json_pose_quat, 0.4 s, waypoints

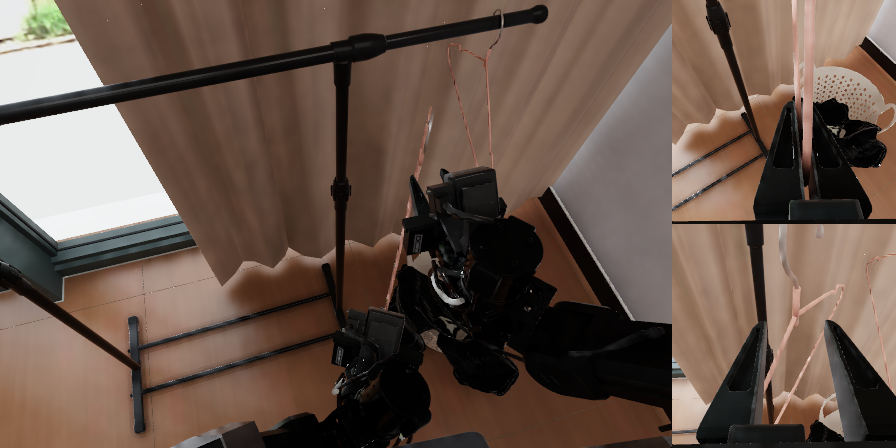R 366 -174 547, 99 3 -14, 3 -100 3, 34. L 262 -105 378, 82 -41 -39, -45 -90 0, 3. Camera 75 3 1001, 49 -10 -87, -20 -98 0
{"right": {"position": [0.366, -0.174, 0.547], "rotation": [0.002, 0.754, 0.022, 0.657], "gripper": 0.034}, "left": {"position": [0.262, -0.105, 0.378], "rotation": [0.126, 0.812, -0.191, 0.537], "gripper": 0.003}}

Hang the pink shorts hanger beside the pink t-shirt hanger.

{"right": {"position": [0.402, -0.175, 0.541], "rotation": [0.004, 0.755, 0.022, 0.655], "gripper": 0.018}, "left": {"gripper": 0.000}}
